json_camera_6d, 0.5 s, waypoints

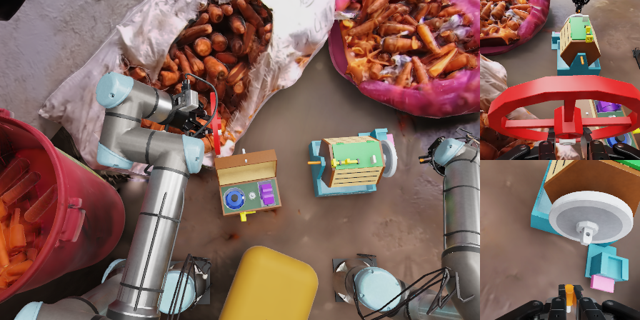R 623 -2 1142, -42 12 90, -27 -96 0, 11. L -87 -98 940, 57 15 80, 8 97 -24, 33. Camera 1256, 1 -24 -97
{"right": {"position": [0.623, -0.002, 1.142], "rotation": [-0.866, 0.244, -0.436, -0.273, -0.962, 0.004], "gripper": 0.011}, "left": {"position": [-0.087, -0.098, 0.940], "rotation": [0.814, -0.203, -0.543, 0.079, 0.967, -0.243], "gripper": 0.033}}

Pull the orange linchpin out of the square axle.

{"right": {"position": [0.693, 0.036, 1.213], "rotation": [-0.740, 0.613, 0.275, -0.618, -0.782, 0.081], "gripper": 0.000}, "left": {"position": [-0.087, -0.097, 0.940], "rotation": [0.818, -0.199, -0.539, 0.079, 0.968, -0.239], "gripper": 0.000}}
